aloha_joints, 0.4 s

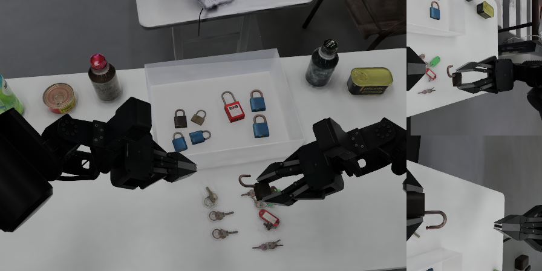R joints -27 -51 44 -105 -25 16 60, 392 -91 193, -6 83 -56, 100 8 0, 31. L joints -46 54 -58 -109 39 26 -49, 420 54 251, -3 -83 -56, -100 3 0, 0. Camera 142 55 870, 48 -5 -88, -11 -99 0
[-0.798, 0.940, -1.011, -1.902, 0.672, 0.451, -0.862, 0.00, -0.465, -0.890, 0.774, -1.828, -0.432, 0.283, 1.050, 0.29]

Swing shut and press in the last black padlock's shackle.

[-0.798, 0.940, -1.011, -1.902, 0.672, 0.451, -0.862, 0.00, -0.413, -0.825, 0.721, -1.989, -0.537, 0.424, 0.855, 0.18]
